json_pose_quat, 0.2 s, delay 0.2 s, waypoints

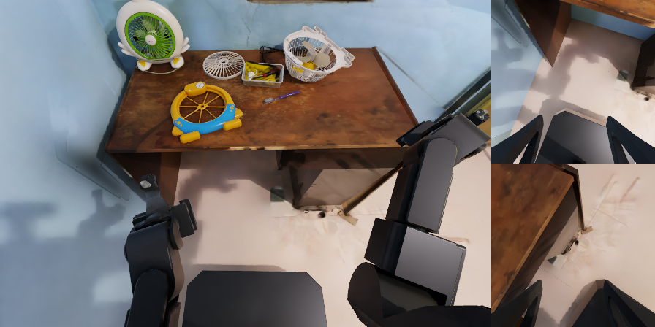R 518 -392 163, 35 -32 -88, -82 -55 -13, 64. L 374 206 125, 54 19 -82, 34 -94 1, 65. Base. Camera 219 24 622, 51 2 -86, 1 -100 -1
{"right": {"position": [0.518, -0.392, 0.163], "rotation": [0.056, 0.847, -0.470, 0.240], "gripper": 0.064}, "left": {"position": [0.374, 0.206, 0.125], "rotation": [0.048, -0.939, -0.164, -0.298], "gripper": 0.065}, "base": [0.000, 0.000, 0.000]}

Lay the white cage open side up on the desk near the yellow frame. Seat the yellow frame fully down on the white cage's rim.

{"right": {"position": [0.518, -0.391, 0.163], "rotation": [0.055, 0.849, -0.468, 0.238]}, "left": {"rotation": [0.047, -0.940, -0.166, -0.295]}, "base": [0.030, 0.004, 0.002]}
